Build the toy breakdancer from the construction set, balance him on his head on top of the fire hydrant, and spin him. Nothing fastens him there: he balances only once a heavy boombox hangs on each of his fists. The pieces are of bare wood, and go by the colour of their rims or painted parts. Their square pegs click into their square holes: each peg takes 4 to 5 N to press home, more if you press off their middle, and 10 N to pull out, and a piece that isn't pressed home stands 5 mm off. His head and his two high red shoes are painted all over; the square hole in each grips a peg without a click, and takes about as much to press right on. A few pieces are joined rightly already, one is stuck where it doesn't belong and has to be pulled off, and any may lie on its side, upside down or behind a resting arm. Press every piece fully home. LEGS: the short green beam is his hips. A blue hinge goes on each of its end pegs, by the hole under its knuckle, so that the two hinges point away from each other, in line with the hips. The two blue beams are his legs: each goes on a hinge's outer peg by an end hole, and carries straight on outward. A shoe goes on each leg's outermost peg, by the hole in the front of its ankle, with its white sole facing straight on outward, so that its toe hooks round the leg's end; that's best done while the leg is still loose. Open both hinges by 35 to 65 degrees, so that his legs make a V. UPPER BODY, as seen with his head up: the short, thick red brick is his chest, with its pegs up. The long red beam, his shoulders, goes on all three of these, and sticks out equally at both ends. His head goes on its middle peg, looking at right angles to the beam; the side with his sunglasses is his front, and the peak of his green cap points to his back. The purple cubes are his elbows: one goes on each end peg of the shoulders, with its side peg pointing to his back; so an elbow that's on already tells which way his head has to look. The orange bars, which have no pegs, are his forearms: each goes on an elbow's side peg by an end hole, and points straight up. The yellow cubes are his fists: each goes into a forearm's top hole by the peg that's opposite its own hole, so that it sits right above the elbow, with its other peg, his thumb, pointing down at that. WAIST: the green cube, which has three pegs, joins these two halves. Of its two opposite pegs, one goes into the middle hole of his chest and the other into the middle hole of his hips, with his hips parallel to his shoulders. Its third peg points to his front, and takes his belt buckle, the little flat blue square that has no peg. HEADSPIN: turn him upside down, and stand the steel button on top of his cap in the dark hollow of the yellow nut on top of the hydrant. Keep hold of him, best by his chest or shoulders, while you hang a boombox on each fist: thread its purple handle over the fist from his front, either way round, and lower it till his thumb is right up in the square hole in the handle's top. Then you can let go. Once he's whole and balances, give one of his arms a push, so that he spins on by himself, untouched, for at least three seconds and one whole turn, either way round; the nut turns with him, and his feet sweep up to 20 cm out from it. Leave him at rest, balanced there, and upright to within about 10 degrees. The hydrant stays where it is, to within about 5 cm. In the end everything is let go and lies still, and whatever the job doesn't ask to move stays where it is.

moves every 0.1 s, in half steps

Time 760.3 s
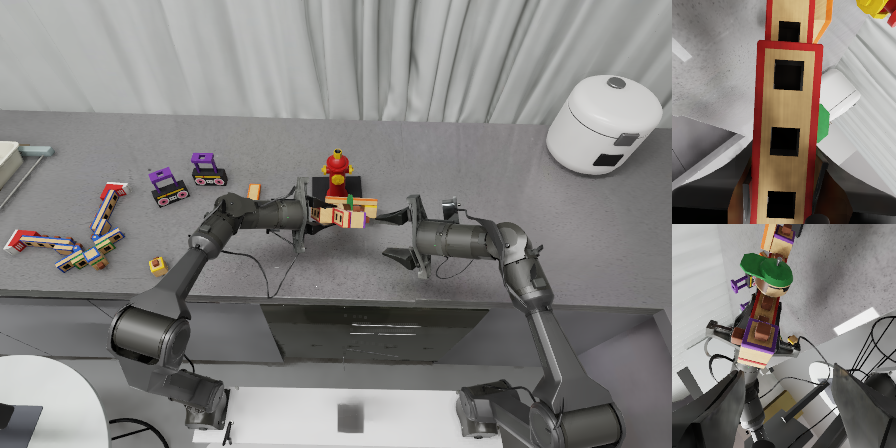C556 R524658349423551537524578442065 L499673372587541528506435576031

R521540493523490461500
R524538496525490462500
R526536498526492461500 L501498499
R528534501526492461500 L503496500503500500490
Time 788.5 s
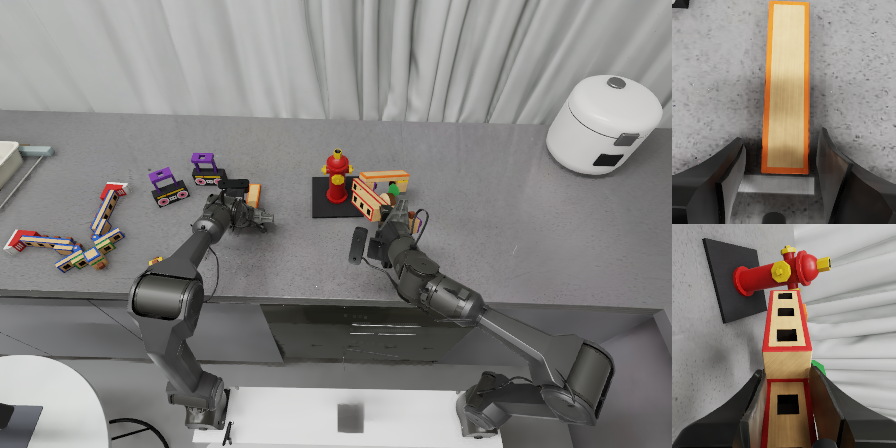C556 R528670371485543589514412545031 L446711397499588547600502498055

hold
hold
hold
L503498500
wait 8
L500494500
L500492500
L500490500
L500490500
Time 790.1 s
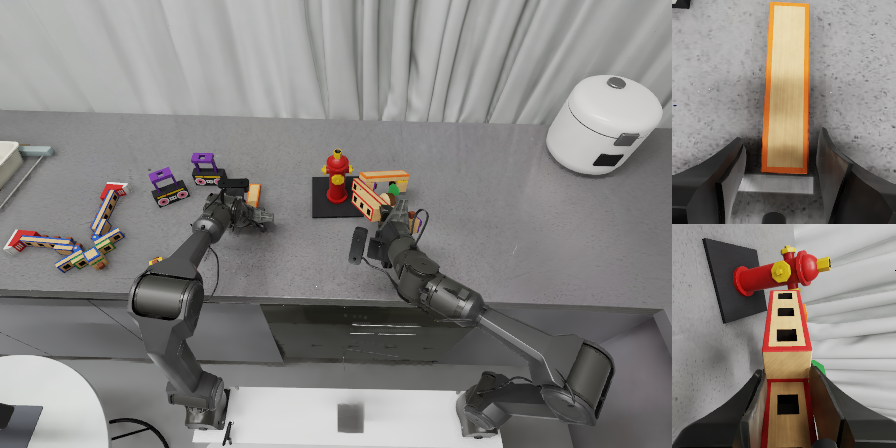C556 R528670371485543589514412545031 L446711397499588547600502498055

L500492500
L500494500
L500494500
L500494500
L500494500
L500496500
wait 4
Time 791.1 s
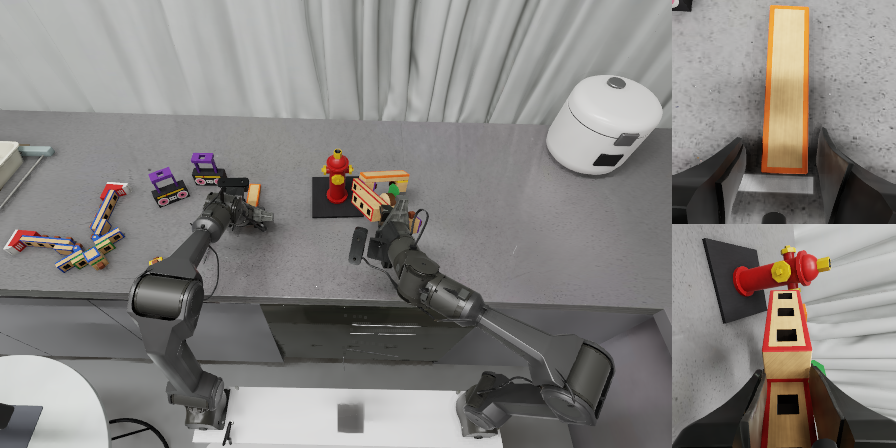C556 R528670371485543589514412545031 L446710397499588547600502498055

L500498500503500500460
L500498500503500500460
L500500500501500501460
L500502500500500500470
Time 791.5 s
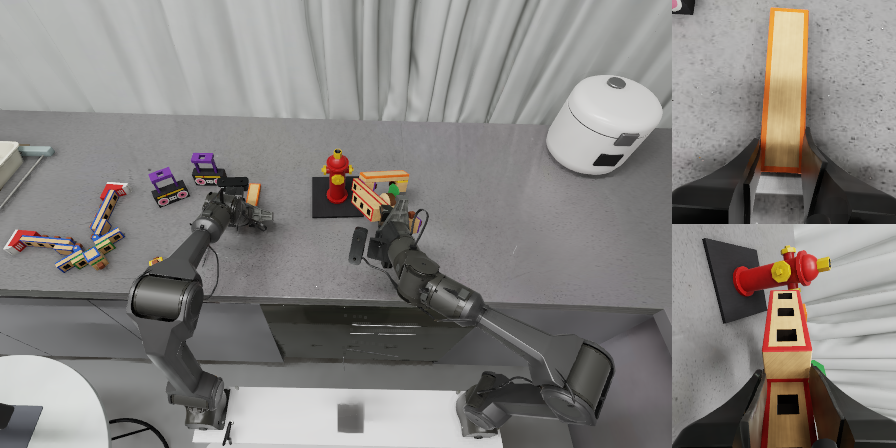C556 R528670371485543589514412545031 L446709397499588548600502498031

L500504500500500500470
L500504500500502500470
hold
hold
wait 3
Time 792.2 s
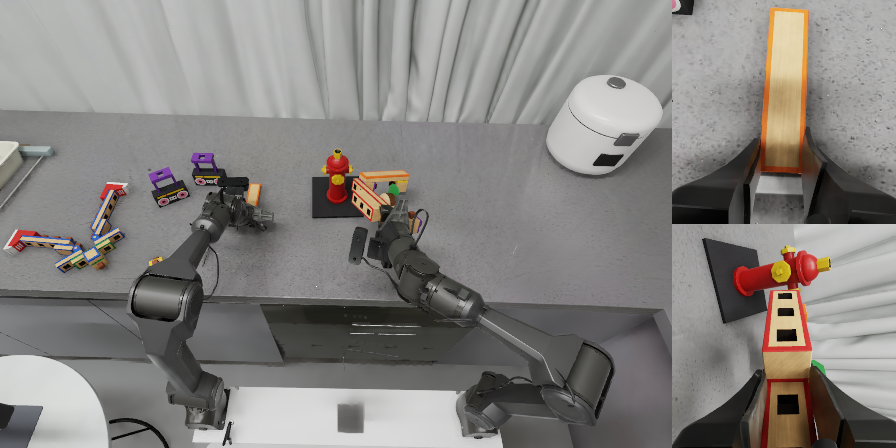C556 R528670371485543589514412545031 L446709397500588548600502498031

hold
hold
L501476499
L500450497
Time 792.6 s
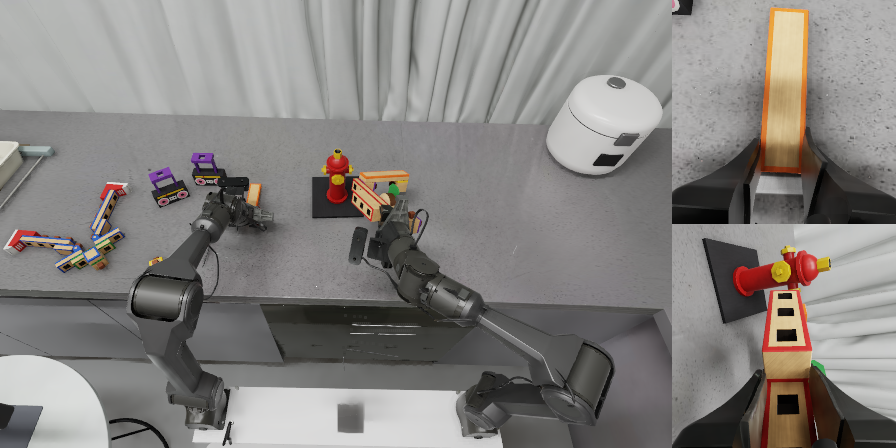C556 R528670371485543589514412545031 L446708397500588547600502498031

L465438481500490497490
L431434466503482492490
L400450452502474490490
L389468443502470490490
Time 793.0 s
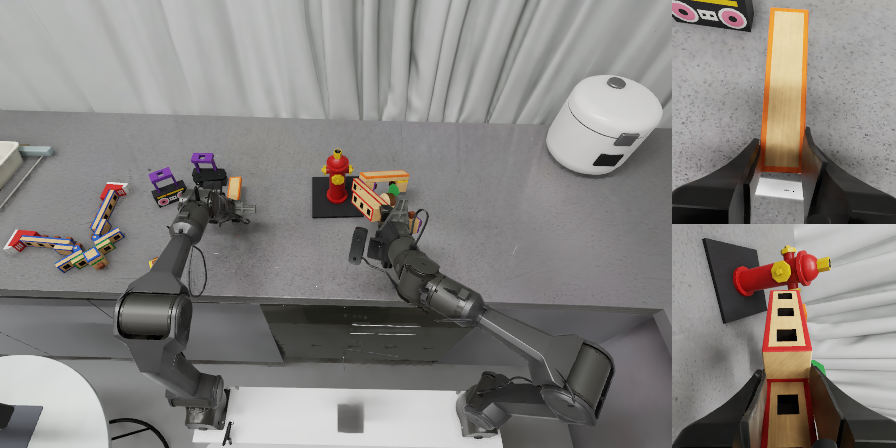C556 R528670371485543589514412545031 L434698393498587550600498508031

L387482440500470494490
L386486443501470499490
L386486443501470501490
L386486443501470504490
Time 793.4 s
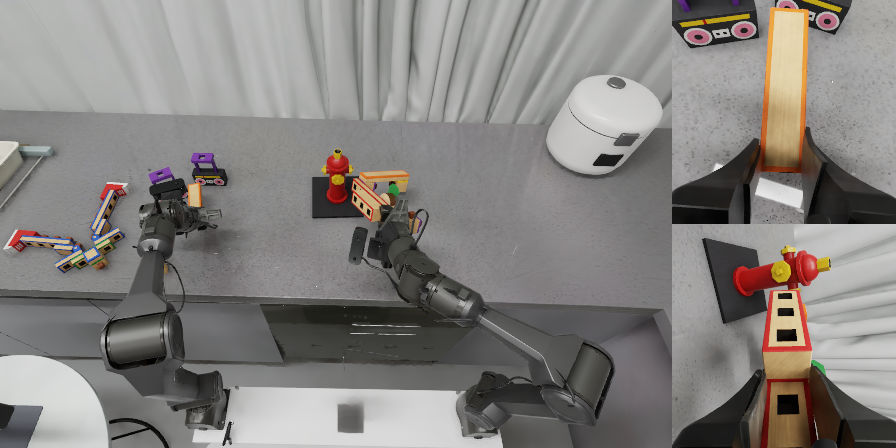C556 R528670371485543589514412545031 L415694383489585551597497526031

L388488439500468506490
L391490436500468508490
L406494437498472507490
L419496442498476507490
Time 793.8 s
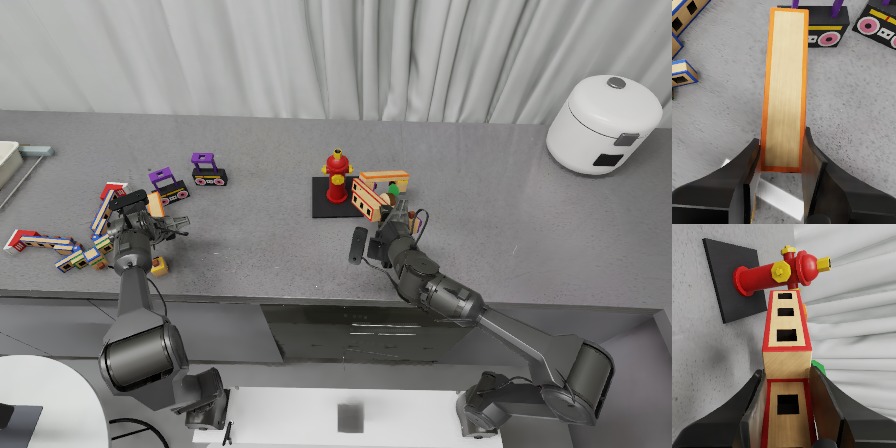C556 R528670371485543589514412545031 L398690373477583550590500543031

L444506451496482504490
L464518457493488501490
L484526469492494500490
L495528477490498498490
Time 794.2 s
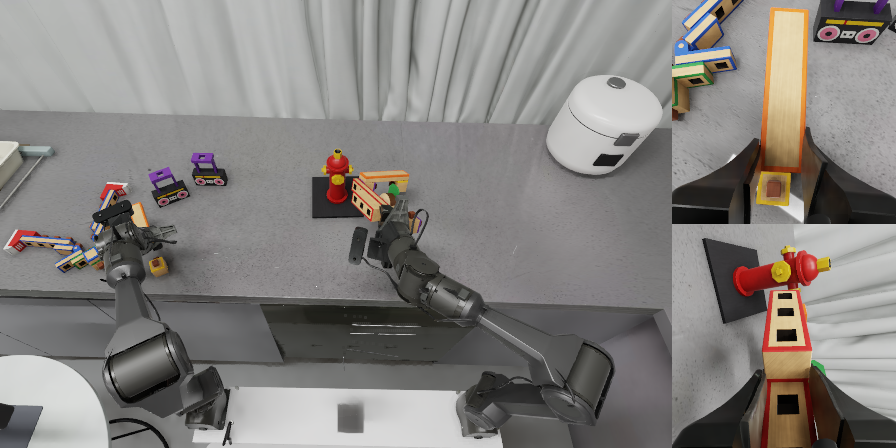C556 R528670371485543589514412545031 L393691366473584547587501548031

L499524484493498498490
L499520490493498498490
L497516494
L496512499
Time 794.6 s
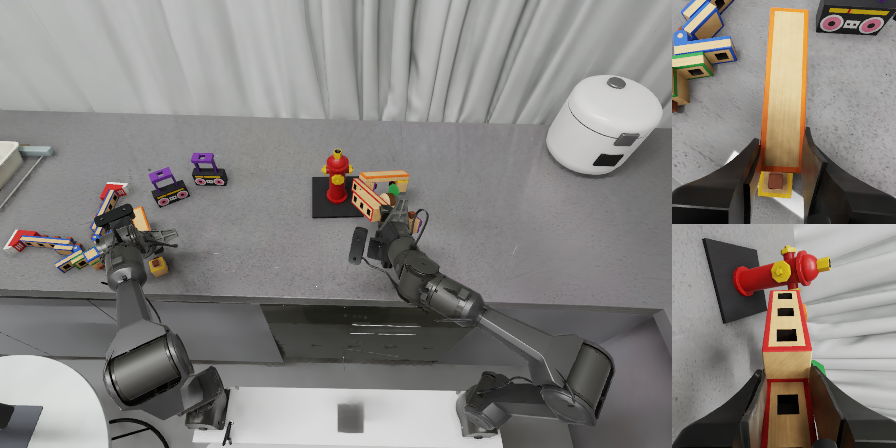C556 R528670371485543589514412545031 L393693365473584546588502548031

L496512499
L496512499
L496512499
L496512499
L497512497
L497510500
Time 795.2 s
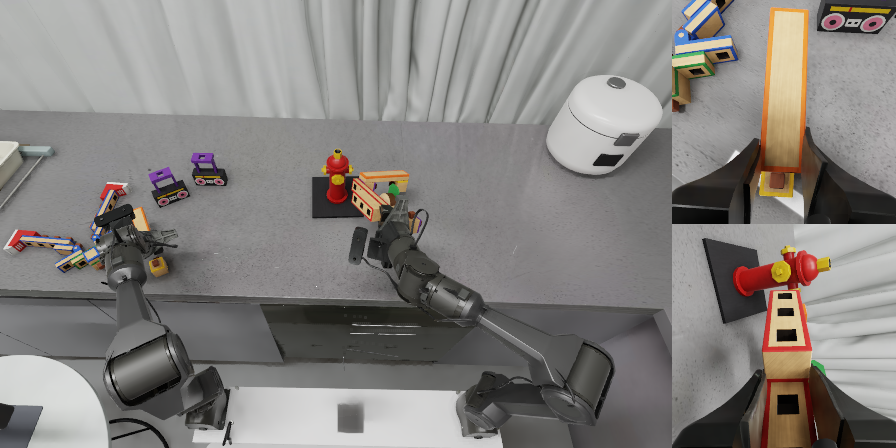C556 R528670371485543589514412545031 L393693365473585546588502548031

L497510500
L497510500
L497508500
L499508501
L499508501
L499508501
L499508501
L499508501
L499506501
hold
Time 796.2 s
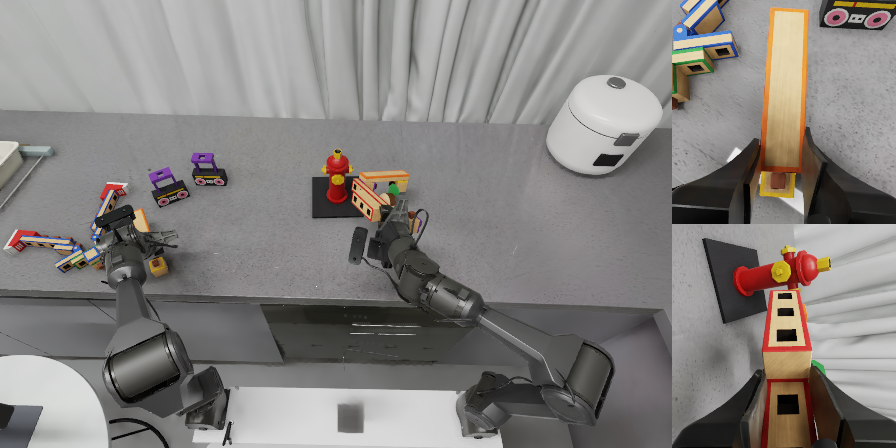C556 R528670371485543589514412545031 L393694365473585545587502549031

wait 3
L503504492
L509510483499500499490
L512514478
L512510478
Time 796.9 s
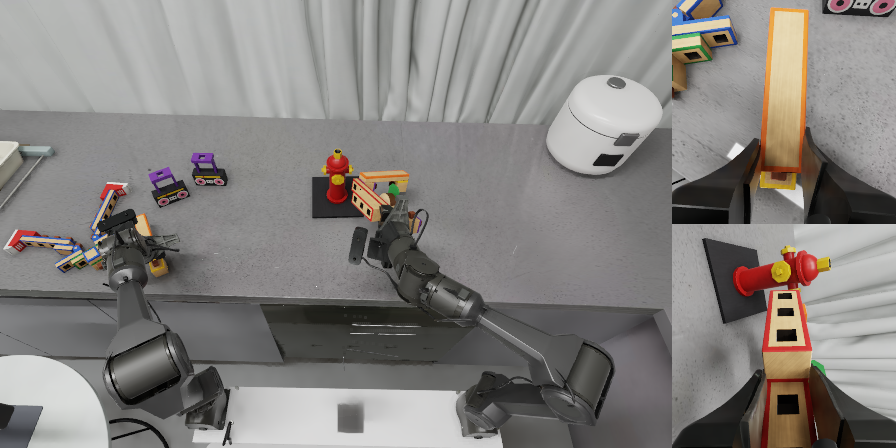C556 R528670371485543589514412545031 L394696362474587543587502549031

L509504480500500500490
L507502485
L507502485
L504502487
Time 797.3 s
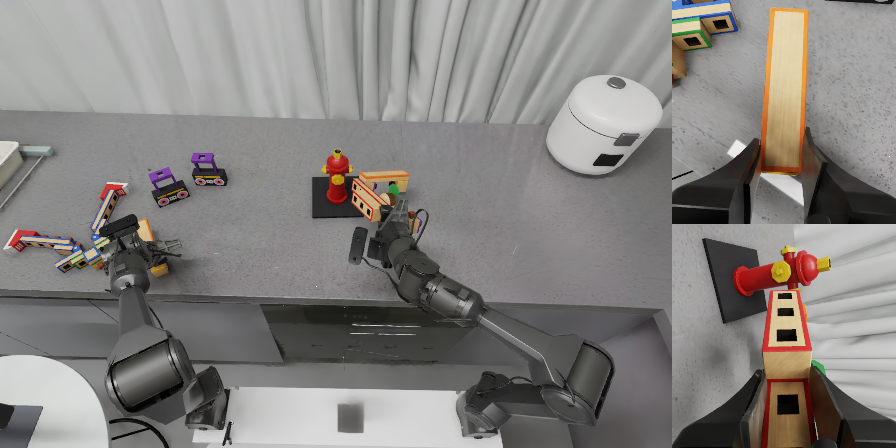C556 R528670371485543589514412545031 L395698360474587542587502549031

L504502490501500501490
L504502490
L504500493
L501498496
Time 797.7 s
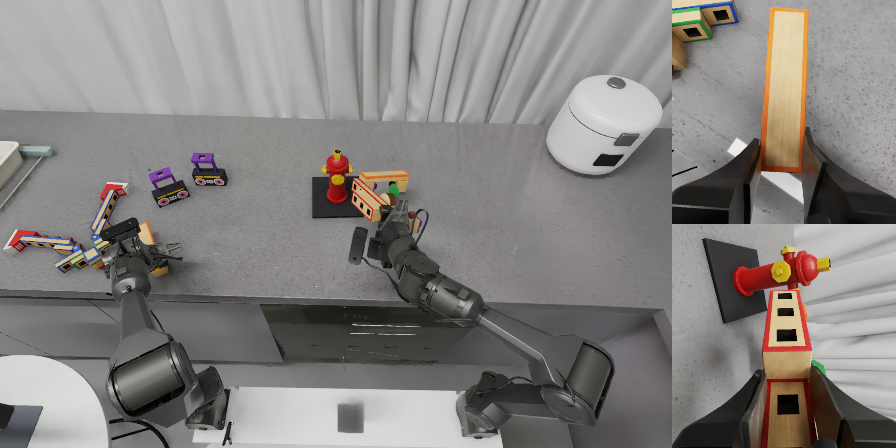C556 R528670371485543589514412545031 L396698358474587541587502549031

L501496499
L500496500
hold
hold
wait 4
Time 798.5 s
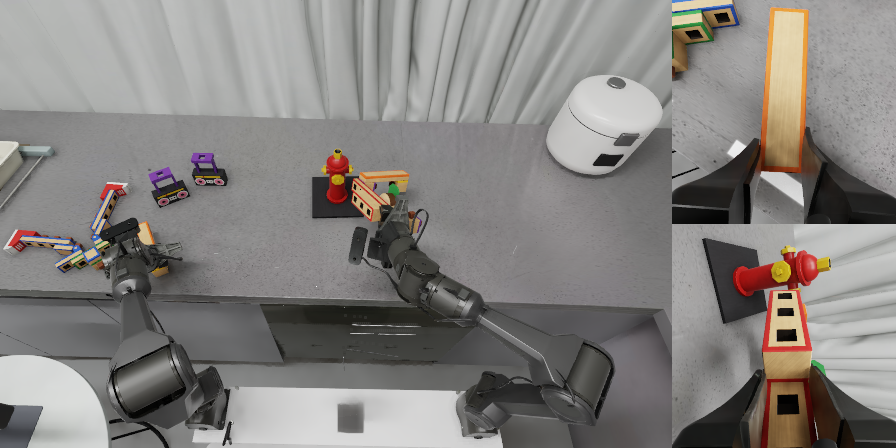C556 R528670371485543589514412545031 L396698358474587542587502549031

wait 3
L500502500499500499490
L500504500
L501506501496500499490
L501508501
L501508501
L501508501
L501508501
L501508501
L503508500
L503508500
L501508501
L501508501
L501508501
L501508501
L501508501
L501506501
L503504500
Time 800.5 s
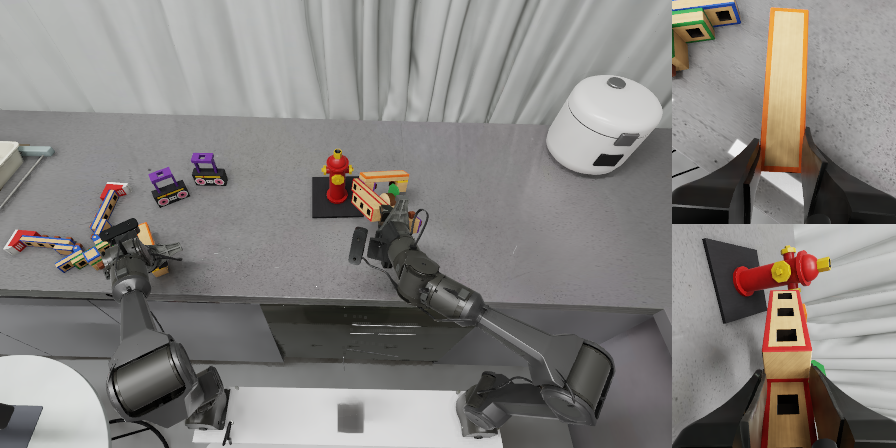C556 R528670371485543589514412545031 L395699358474587542587502550031

hold
hold
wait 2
L503500500
L503496500500502500490
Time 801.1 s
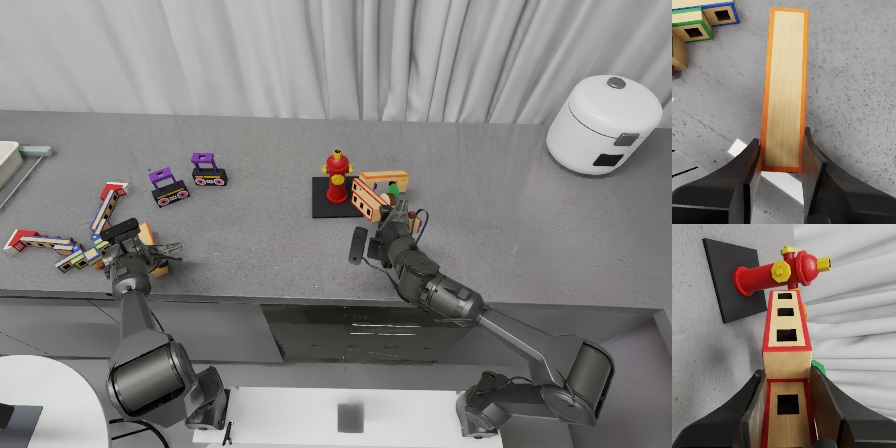C556 R528670371485543589514412545031 L395699358474587541587502549031

L506496500
L506496500
L504496501
L503496500
